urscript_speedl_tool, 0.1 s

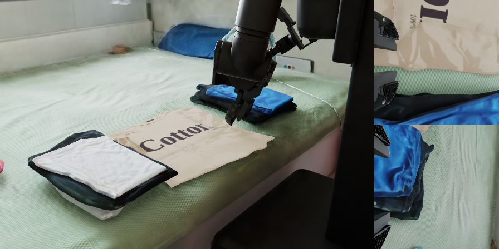R 273 352 1503, -73 58 36, 44 0 90, 82. L 167 502 1249, -26 93 27, 71 -1 71, 33. Camera 527, 0 38 92, 100 1 0

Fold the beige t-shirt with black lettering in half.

speedl(in_tool([0.000, 0.000, 0.000, 0.00, 0.00, 0.00]), a=5) # right
rq_move(0) # right
speedl(in_tool([-0.014, 0.002, 0.018, 0.00, 0.00, 0.00]), a=5) # left
rq_move(156) # left
